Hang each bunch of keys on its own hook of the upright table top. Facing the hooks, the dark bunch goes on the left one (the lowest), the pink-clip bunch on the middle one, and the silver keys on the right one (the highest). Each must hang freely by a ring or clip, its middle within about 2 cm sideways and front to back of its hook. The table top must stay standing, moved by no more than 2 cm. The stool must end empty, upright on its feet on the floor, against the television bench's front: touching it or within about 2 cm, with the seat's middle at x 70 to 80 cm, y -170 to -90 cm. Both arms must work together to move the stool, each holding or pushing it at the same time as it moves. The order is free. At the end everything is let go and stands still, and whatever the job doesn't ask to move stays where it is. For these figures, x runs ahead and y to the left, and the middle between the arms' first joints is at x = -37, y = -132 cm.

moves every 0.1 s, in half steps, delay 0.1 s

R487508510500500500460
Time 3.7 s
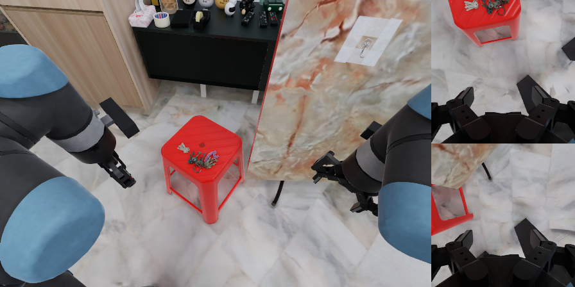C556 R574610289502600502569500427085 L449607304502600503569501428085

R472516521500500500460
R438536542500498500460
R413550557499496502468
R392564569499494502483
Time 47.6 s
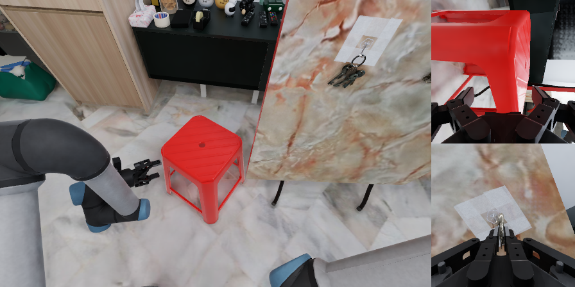C556 R725564347521489597589543486007 L448685345580534549530406518085

R499508502
R499506504
R499508507
R499508507
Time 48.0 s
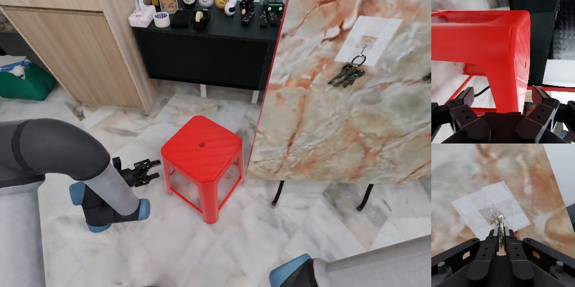C556 R725565348521489597589543486007 L448685345580534549530406518085

R500506506
R499504504
R500504503
R499504502
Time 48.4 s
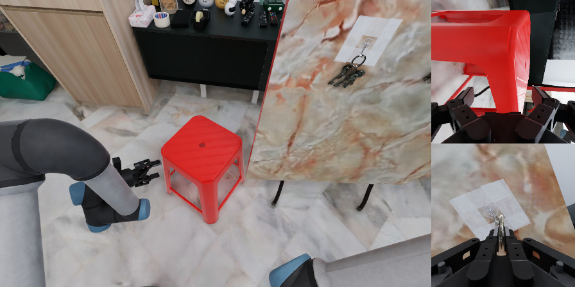C556 R725566348521489597589543486007 L448685345580534549530406518085

R499504502
R499504502
R499504502
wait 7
R499502502500500500538
R499502502500500500538
R500500500500500500538
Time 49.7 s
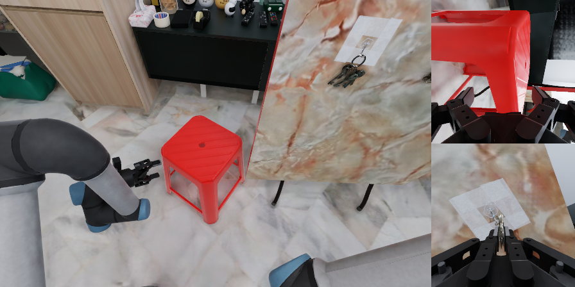C556 R725566349521489597589543486018 L448685345580534549530406518085

R500500500500500500527
R501500498500500500515
hold
R499500489
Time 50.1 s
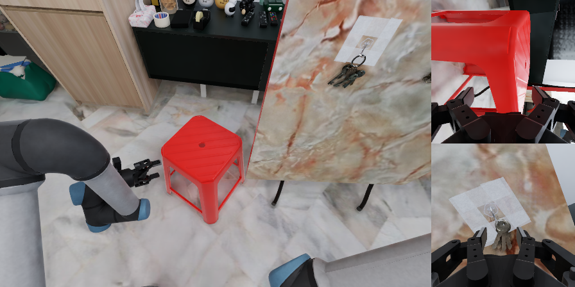C556 R725566349521489597589543486045 L448685345580534549530406518085

R497500479
R491502451
R485502430
R481502416
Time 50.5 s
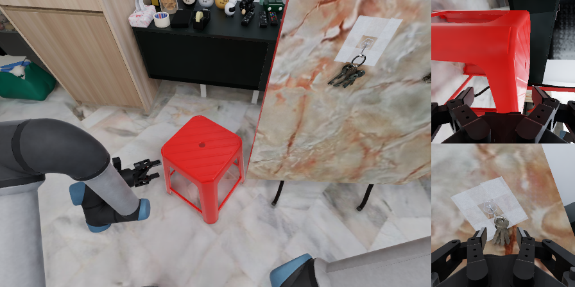C556 R723568342521489597589543486045 L448685345580534549530406518085

R482500419
R486496439
R489496457
R494494479
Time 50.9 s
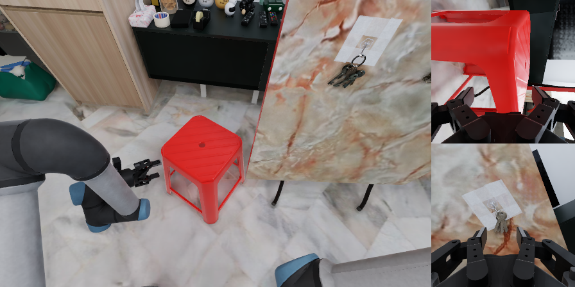C556 R721569331521489597589543486045 L448685345580534549530406518085

R496492489
R498490496
R498490496
R497490497
R497490497
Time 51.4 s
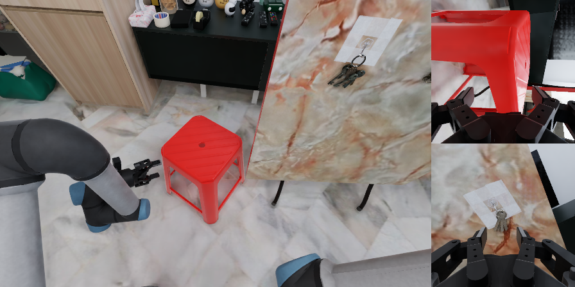C556 R721569329521489597589543486045 L448685345580534549530406518085

R498494499
hold
hold
hold
R482506500500500503460
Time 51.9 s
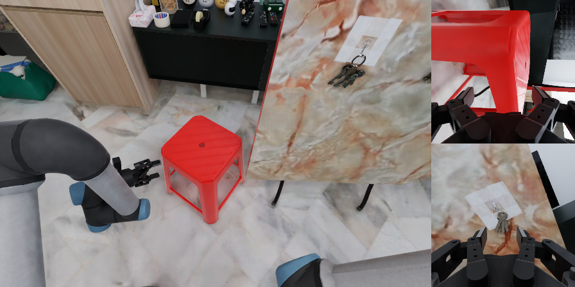C556 R721568329521489597589543486045 L448685345580534549530406518085

R462514502499498504460
R418534504499498510460
R386548509498496514470
R358562511497496519484
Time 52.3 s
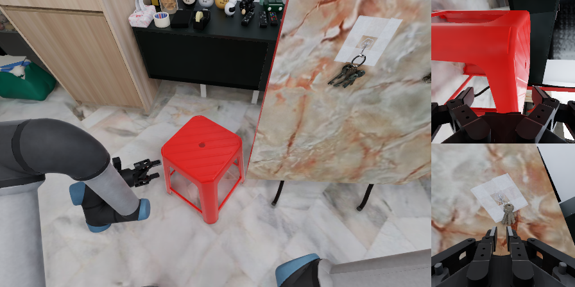C556 R708574330520491597587548486005 L448685345580534549530406518085

R353562513496494520500
R352564512493494520500
R352564512492494522500
R352564512488496521500
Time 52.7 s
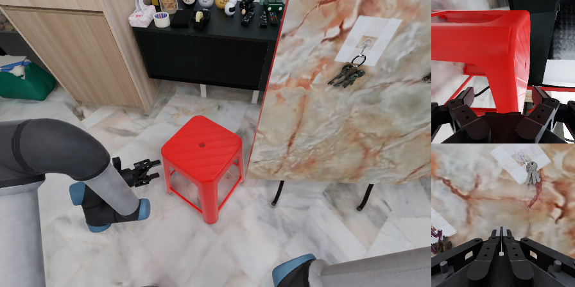C556 R682585331518497598580558487001 L448685345580534549530406518085

R352564512486494520499
R352564512483494517499
R352566512480492517499
R352568512477494515499
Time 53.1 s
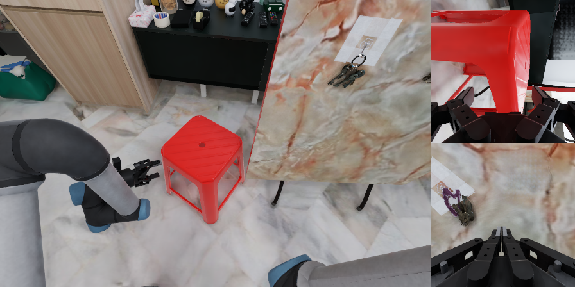C556 R655597333514509599573566484001 L448685345580534549530406518085

R350568510476492513499
R350568510474492509499
R350566510474490507499
R350566510472490502499
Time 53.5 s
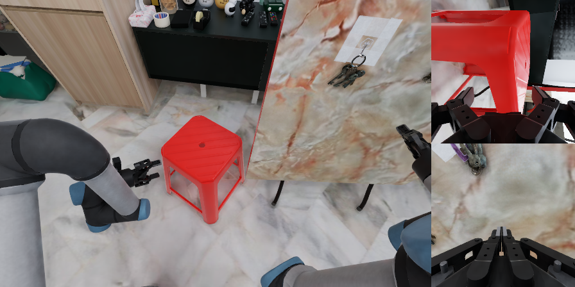C556 R628609335508525596570568477001 L448685345580534549530406518085

R350568510472488500499
R350568510473488495499
R352568509472486492499
R350568507473486488499
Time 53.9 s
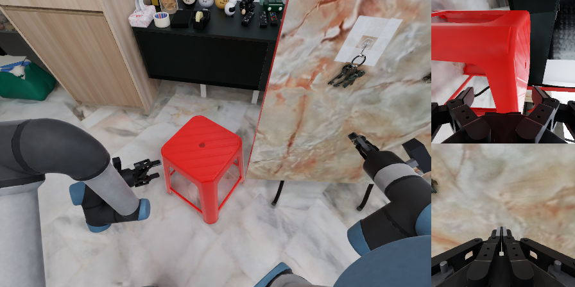C556 R598622337501543590574560470001 L448685345580534549530406518085

R350568505475486487499
R348568503477486484499
R351568500480486480499
R351568497481484479499
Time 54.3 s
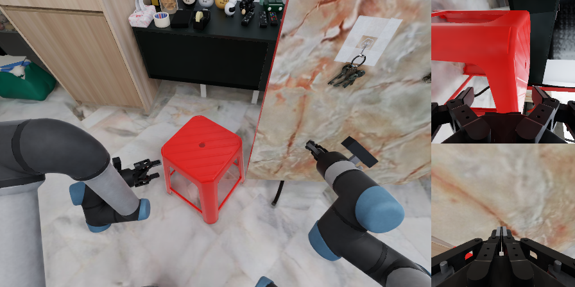C556 R575632338500554584581549469001 L448685345580534549530406518085

R352570493484484479499
R350568489487482478499
R351570485491484477499
R351568482494484476499
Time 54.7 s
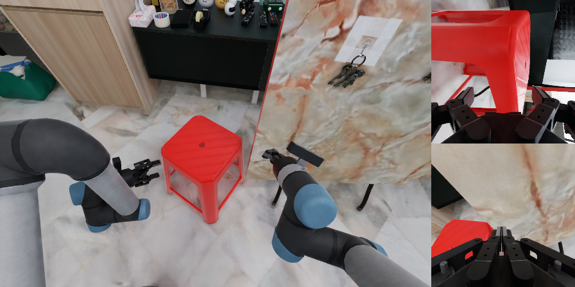C556 R548643336499561580590534475001 L448685345580534549530406518085

R351566479494484476499
R352562475496484476499
R353562473498484477499
R354562469501484477499 L507504504
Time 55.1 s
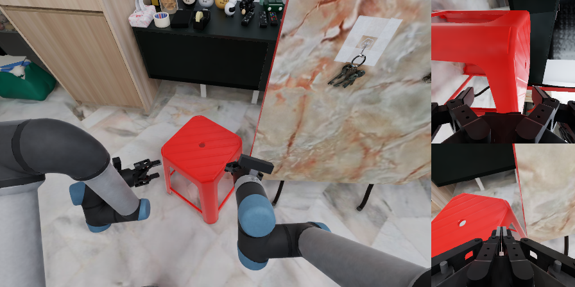C556 R521654332501562578597520483001 L448685345580534549530406518085

R354562466501484480499 L515506507
R354562459502486478499 L534514521
R354560456503488481499 L547520529
R364566459504488483499 L552524531
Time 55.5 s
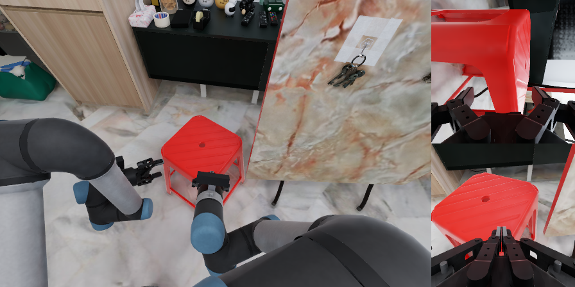C556 R495665325502561579599507492001 L453687348580534549530406517085

R373570464504488485499 L546524526
R418576489503492490499 L537520521
R453574510501496493499 L530518517
R489558519 L519512511
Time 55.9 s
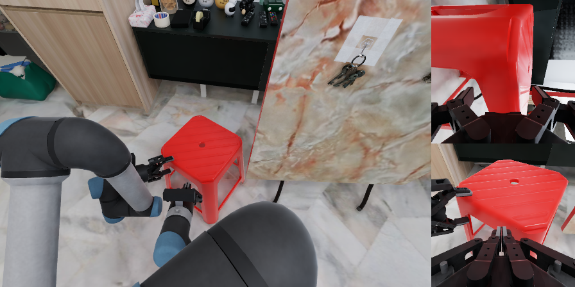C556 R478678322502559581600500497001 L461690352580534549530406517085

R494540513 L513510506
R500518506 L506508502
R499510504 L503508500
R499504502 L500506500
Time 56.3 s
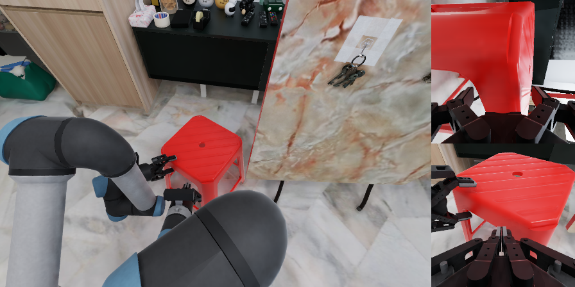C556 R478681324502559581600500497001 L462690353580534549530406517085

R499504502 L500506500
R500504500 L500504500
R498506499 L500504500
R498504499 L498504499
L500502500
L500502500
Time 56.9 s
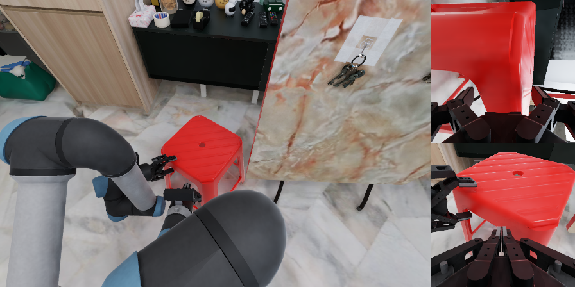C556 R478682324502559581600500498001 L462691353580535549530406518085

hold
hold
R502510501 L500498500500502500460
R505520504 L500498500500502500460
R511530509502498501499 L500498500500500500460
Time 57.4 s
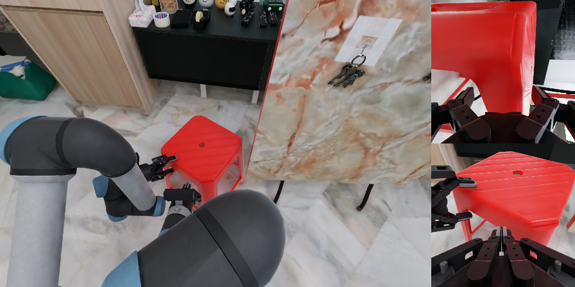C556 R478683324502559581600500498001 L462691353581535548530406518070

R516534516 L500498500500500500460
R517530520 L500498500500500500460
R517524520500498500499 L500498500500500500460
R516514516 L500498500501500498460
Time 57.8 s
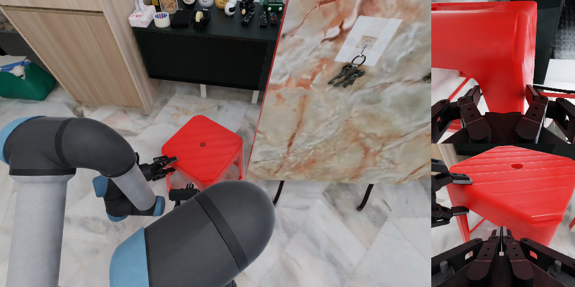C556 R481688327501559581600500499001 L462691353581535548530406518066

R513506513
R510502516 L500498503500498500490
R509500521 L499500510
R507500535 L498500524500492500490
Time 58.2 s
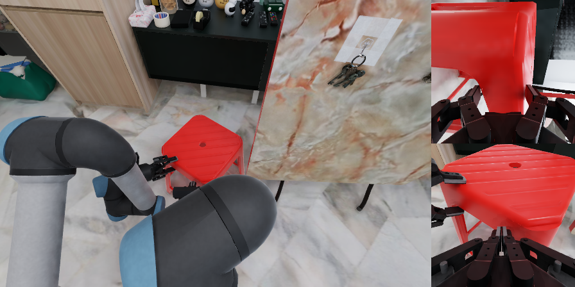C556 R483689330500559581600500500001 L462691353580535549529406518065

R507500545 L497500534500490500490
R510500563 L494500547500484500490
R511502571 L495500553500484500490
R511502580 L497500560501482498490
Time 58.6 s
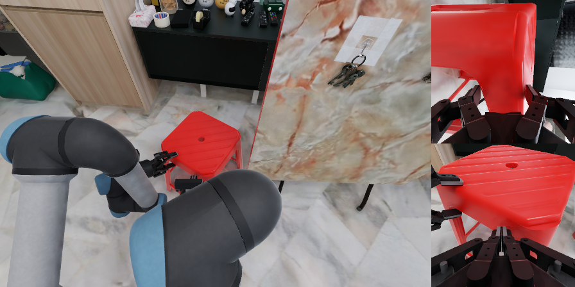C556 R484689339500559581600501500001 L461691361576535555528406521065

R511502580 L497502560500484500490
R511502580 L497502563500484500490
R508502580 L496502564500486500490
R509500583 L497500566500486500490
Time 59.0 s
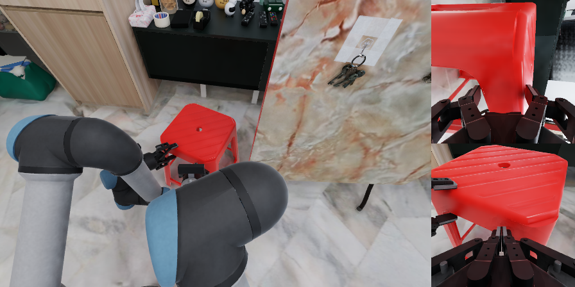C556 R485689355500558581600501500001 L460690374569534564525406523064

R507502582501502498499 L496502564500486500490
R507502582 L496504564500488500490
R506502583 L496504567500488500490
R506502583 L496504570500490500490
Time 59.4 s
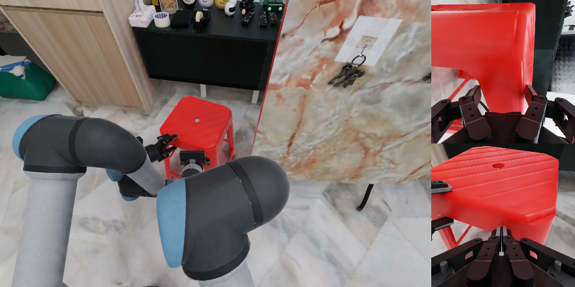C556 R485689368501558582600500499001 L459690385564534568524406525064

R505502585 L495504569500490500490
R503502583 L495504569500492500490
R503502583 L495504569498490499490
R502502582501502498499 L495506571498492499490
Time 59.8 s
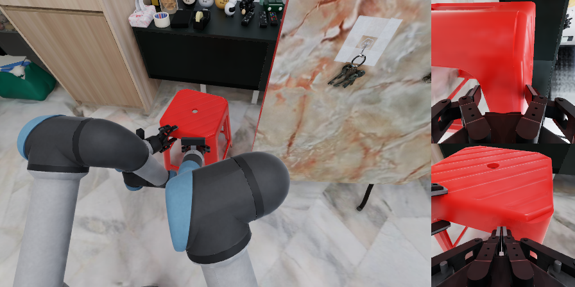C556 R485689383501558582600500499001 L458690398560534572522406526064

R500502584 L495506571498492499490
R499502582 L494506573
R499502582502502501499 L492506572500494500490
R497502581 L491506573
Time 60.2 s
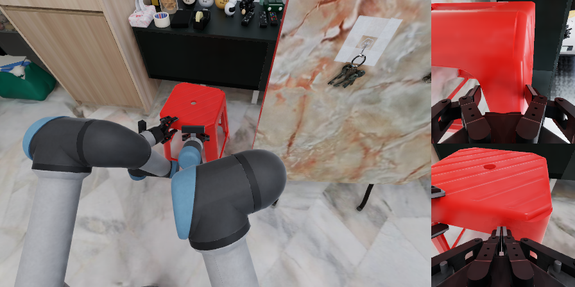C556 R484689397502557582600500498001 L457690411557534575521406527064

R496502583 L489506572500494500490
R496502583 L490506575
R496502583 L490506575
R494504581501502498499 L488506576
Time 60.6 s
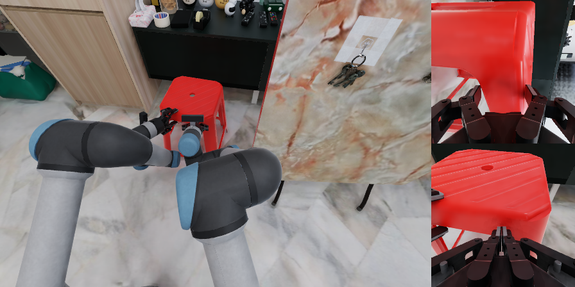C556 R482689414502557582600500498001 L455690427555534576520406528063

R494504581 L487506575499498502490
R493504580 L485508577
R493504580502502501499 L485508577
R490504580 L485508577
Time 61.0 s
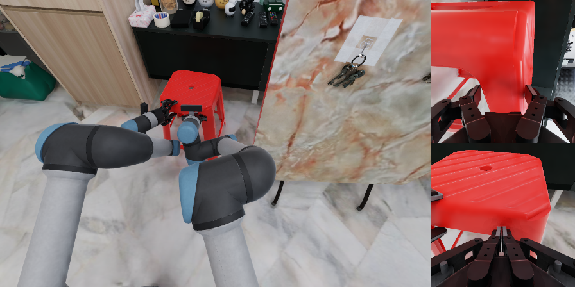C556 R480689429503556583600500497001 L453690441554534577520406528063

R492504582 L485508577
R491504579 L485508577
R493504577501502498499 L487508575500502500490
R495504569 L487508565
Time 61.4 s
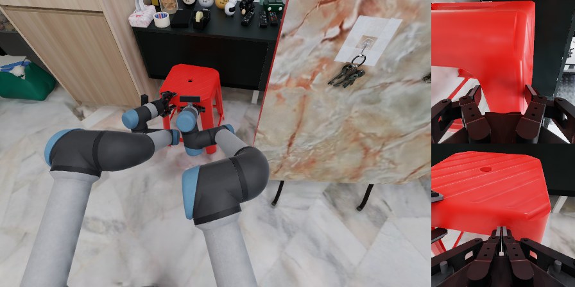C556 R478689443503555584600500496001 L451690455555534576520406528063

R497504563 L488508558
R499504548 L490508546
R499504541 L492508538
R502506525502502501499 L494508523
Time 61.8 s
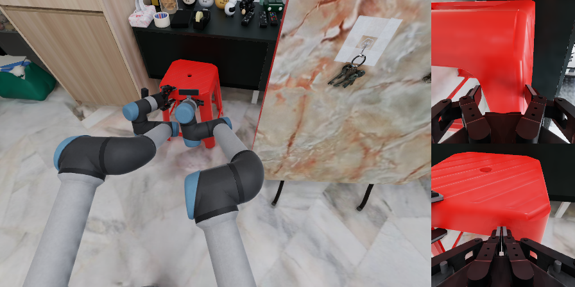C556 R476689451504555584600500496001 L450690463555534576520406528063

R503504518 L496508515
R505504507 L496508505
R505504504 L496508502
R504504501 L496508499
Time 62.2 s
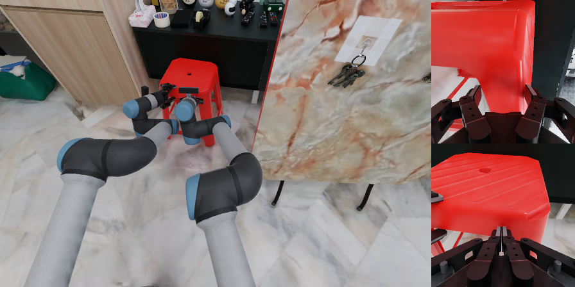C556 R476689453504554584600500495001 L450690465555534576520406528063

R506504502 L496508499
R504504501 L497508497
R504504501 L497508497
R504504501 L496508499
R504504501 L497508500
R504504501 L497508500
R504502501 L498508499
R504502501 L498506499
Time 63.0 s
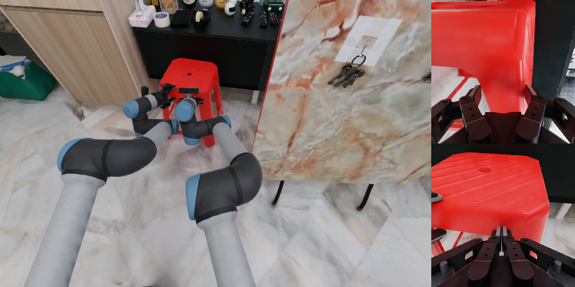C556 R476689453504554584600500495001 L449690465555534576520406528063

R504502501 L498506499
R504500501 L498506499
R504500501 L498506499
R504502501 L498506499
R504500501 L498506499
R504500501 L498506499
R504500501 L498506499
R504500501 L498506499
R504500501 L498506499
R504496493500500500540 L498504499498500499522
R503492484500500500540 L498504499498500499522
R501480464500500500540 L498504499500500500522
R497468451500500500531 L498502499500500500518
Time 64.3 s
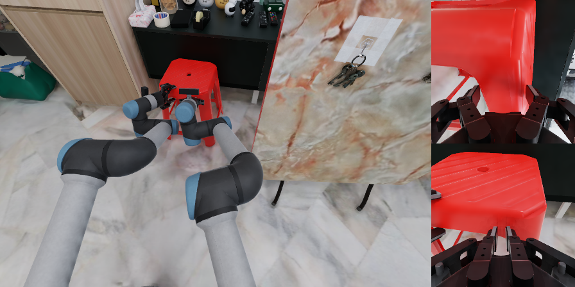C556 R477689449504555584600500495031 L449691464555534576520406528082

R495458438500500500520 L492498491500500500506
R493454437500500500508 L489494483
R493458440 L472480461
R494462445 L463468448
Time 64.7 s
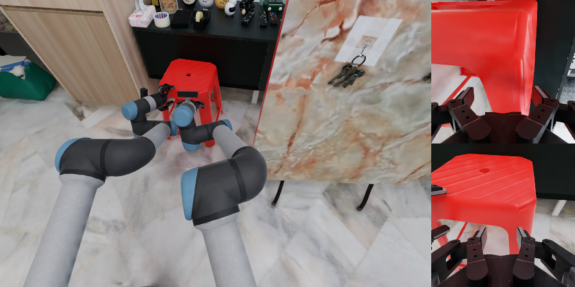C556 R477683439504555583600500495045 L447691461555535576520406529085

R492470462 L455462441
R493476474 L460462448
R493484489 L473468464
R497488495 L482474477
